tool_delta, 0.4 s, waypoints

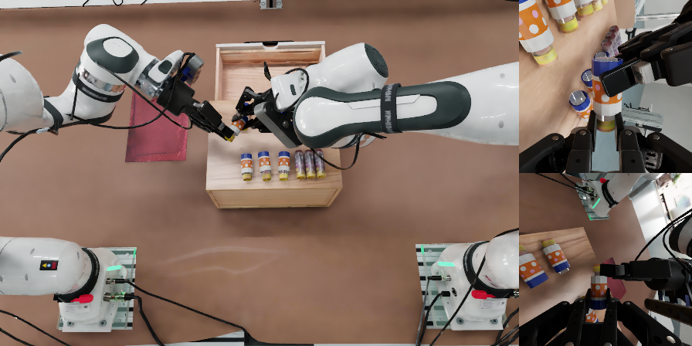R -67 754 386, -72 69 1, -64 -67 38, 28. L -100 752 353, 78 41 -47, 35 -91 -21, 21. Camera 1046, -3 95 32, 100 3 0

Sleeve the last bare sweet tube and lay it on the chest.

R502500500504500499472 L497498470503500498515
